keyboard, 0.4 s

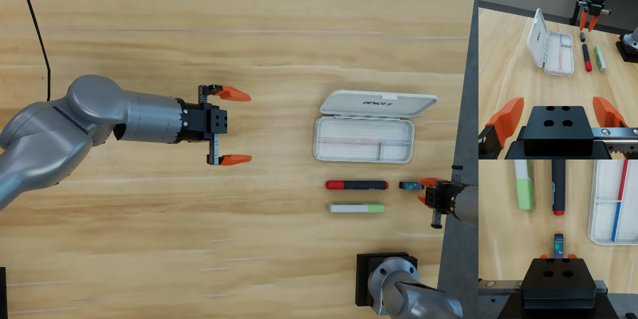R 445 688 -148, -1 100 -1, 3 1 100, 25. L 76 602 -21, 84 53 -10, -1 -17 -99, 90. Camera 734, 11 99 -12, 99 -11 0

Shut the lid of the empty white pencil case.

R> a29 r68 w45 i4 z31
